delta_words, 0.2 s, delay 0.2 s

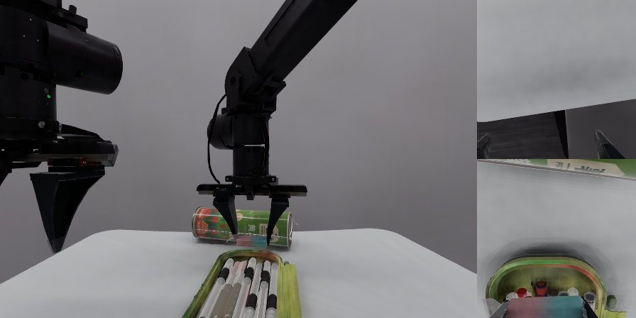R 20 135 403, 0 100 2, 99 0 -15, 47. L -200 74 229, 0 100 0, 99 0 -16, 70. Camera 190, 0 3 100, 100 1 0

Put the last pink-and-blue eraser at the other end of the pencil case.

R up 4 away 2 tipaway 1 cw 1 close 11 L near 1 tipaway 0 open 1
